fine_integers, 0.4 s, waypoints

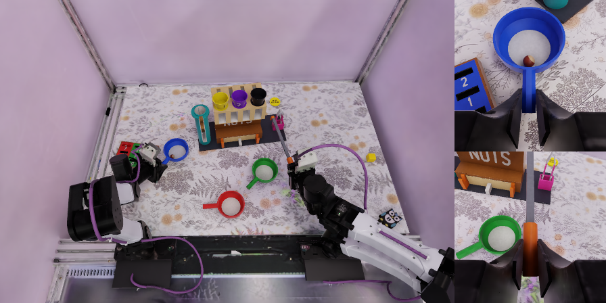R 234 -181 165, 95 22 -24, 25 -96 11, 18. L 304 280 46, 76 -51 -40, -56 -83 -1, 16. Camera -180 15 967, 50 2 -86, 0 -100 -2
23391,-18116,16540,-23827,-4136,-18915,1782,30409,28003,4638,22914,-7090,15044,1589

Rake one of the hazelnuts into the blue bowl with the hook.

23388,-18120,16576,-23826,-4137,-18915,0,29871,27689,2985,22866,-7040,14779,3802
